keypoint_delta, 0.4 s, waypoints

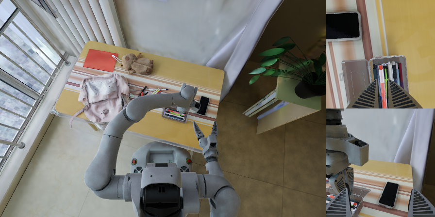R 264 1079 286, 0 38 93, 100 -1 1, 119. L 139 1201 397, -1 100 -1, -36 -1 -93, 17. Camera 1277, 1 94 33, 100 -1 0

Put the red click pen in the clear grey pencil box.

L415500532490500511513499497
